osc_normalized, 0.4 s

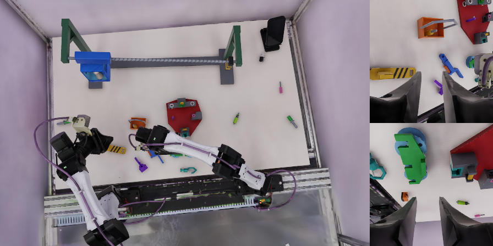R 194 16 99, 2 -17 -99, 99 -10 4, 32. L 240 293 184, 62 -48 -61, -19 -86 48, 27. Camera 40 21 1391, 19 -3 -98, -10 -99 1

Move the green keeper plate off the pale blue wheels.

[-0.002, 0.000, -0.002, -0.007, -0.003, 0.006, 0.26, 0.000, 0.000, 0.000, 0.000, 0.000, 0.000, 0.36]
